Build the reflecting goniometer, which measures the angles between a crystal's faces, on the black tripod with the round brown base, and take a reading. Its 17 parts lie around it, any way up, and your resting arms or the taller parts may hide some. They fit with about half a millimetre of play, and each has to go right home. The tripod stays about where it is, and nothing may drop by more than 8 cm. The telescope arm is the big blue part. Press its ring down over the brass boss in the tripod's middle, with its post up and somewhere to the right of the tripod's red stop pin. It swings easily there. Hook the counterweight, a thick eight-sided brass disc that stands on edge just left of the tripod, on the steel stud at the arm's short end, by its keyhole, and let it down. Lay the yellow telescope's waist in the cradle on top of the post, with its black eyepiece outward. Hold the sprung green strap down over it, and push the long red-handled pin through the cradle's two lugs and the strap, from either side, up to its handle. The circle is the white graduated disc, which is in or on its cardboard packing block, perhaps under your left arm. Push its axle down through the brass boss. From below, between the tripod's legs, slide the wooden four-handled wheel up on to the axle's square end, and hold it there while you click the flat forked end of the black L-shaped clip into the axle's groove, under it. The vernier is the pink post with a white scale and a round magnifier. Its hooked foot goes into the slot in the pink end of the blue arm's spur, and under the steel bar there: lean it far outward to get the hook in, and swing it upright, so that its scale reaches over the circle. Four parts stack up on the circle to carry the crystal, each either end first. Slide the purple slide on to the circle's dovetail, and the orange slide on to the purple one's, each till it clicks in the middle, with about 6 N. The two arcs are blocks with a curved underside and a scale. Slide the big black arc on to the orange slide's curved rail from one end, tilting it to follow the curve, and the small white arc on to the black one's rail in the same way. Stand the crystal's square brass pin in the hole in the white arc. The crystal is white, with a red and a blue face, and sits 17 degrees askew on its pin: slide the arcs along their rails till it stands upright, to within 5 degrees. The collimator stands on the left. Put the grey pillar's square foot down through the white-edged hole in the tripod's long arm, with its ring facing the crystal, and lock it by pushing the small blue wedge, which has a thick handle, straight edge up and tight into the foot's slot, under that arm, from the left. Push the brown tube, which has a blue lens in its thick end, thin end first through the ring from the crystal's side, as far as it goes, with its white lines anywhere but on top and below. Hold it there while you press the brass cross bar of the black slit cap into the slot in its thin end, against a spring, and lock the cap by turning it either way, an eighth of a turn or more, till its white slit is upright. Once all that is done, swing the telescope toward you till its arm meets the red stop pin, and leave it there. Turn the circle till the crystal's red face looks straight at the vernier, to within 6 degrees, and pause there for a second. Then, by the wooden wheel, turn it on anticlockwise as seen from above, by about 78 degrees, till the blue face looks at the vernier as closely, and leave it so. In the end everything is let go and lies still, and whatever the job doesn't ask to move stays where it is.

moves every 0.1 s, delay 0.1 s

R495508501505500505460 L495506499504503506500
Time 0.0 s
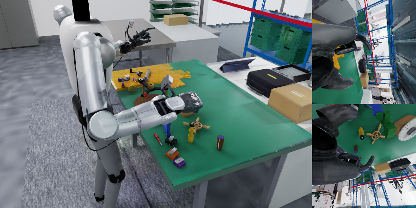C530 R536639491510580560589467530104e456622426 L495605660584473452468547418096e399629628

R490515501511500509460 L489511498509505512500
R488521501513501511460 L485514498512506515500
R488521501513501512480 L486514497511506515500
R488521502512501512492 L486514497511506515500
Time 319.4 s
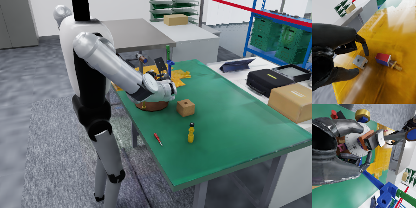C530 R502648581425531558561500579047e488618488 L455685666508598484411500454036e375612655

R501500500500500500464 L500500501500500500475
R500500500501500500465 L500500501500500500475
R500500500501500500465 L500499500500500500475
hold
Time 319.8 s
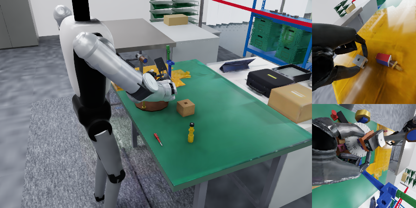C530 R502648581424531557560500580040e488617489 L455685666508598484411500454029e375612655

hold
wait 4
L500488500
L500476500
L501465501501502499490
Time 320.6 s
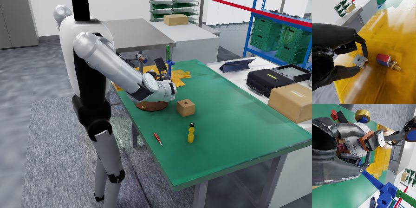C530 R502648581424531558560499580040e488617489 L455681666507598484411499454029e374610656

L502460500502504500490
L505452500503509500490
L508445499503513500490
L509441499504514500490
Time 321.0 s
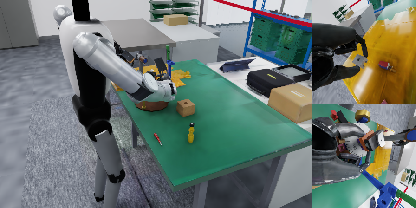C530 R502648581424531558560499580040e488617489 L456665665505599485407499462029e370602662

L509441499504514500490
L510441498505515500490
L511441497505516499490
L514446491506516499490
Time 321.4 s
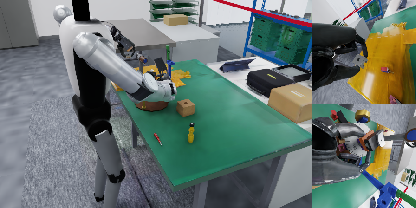C530 R502648581424531558560499580040e488617489 L458642663500599490401498483029e371592667

L516451487508517499490
L519459481509517498490
L520466478510517497490
L520475474511516498490
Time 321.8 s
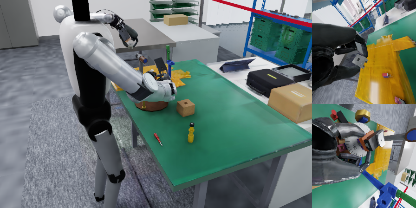C530 R502648581424531558560499580040e488617489 L464624657499600501400499507029e377588669

L521479472511515498490
L514488481506510498490
L514491479507509497490
L516492475511511497490e526507494
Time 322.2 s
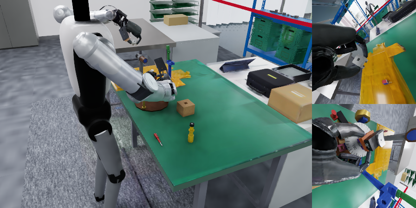C530 R502648581424531558560499580040e488617489 L470618649503599514403499524029e386589668

L514492475507510498490
L515495475507508497490
L517496472511509496490
L515497472509509497490
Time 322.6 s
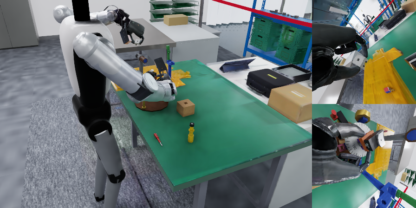C530 R502648581424531558560499580040e488617489 L476615639509596527407499536029e395591666

L515498472508507497490
L517500469510507496490
L517500466510508496490
L517501467509507496490
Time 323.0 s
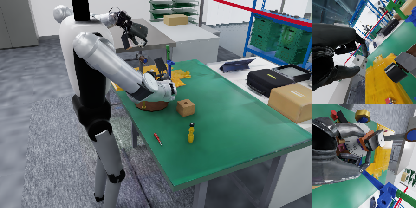C530 R502648581424531558560499580040e488617489 L482615628517591538411498545029e406593661

L518501466509506495490
L518503465509506496490
L511502477506504498490
L511502478505503497490
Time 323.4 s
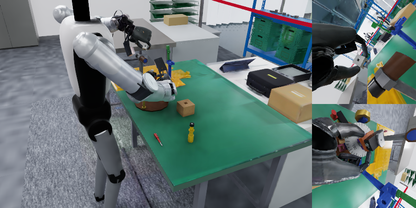C530 R502648581424531558560499580040e488617489 L488616615525585547414497551029e417595654

L515503473507502495490
L517505464508503495490e525515468
L511503476505503497490e515515476
L509505475504503498490
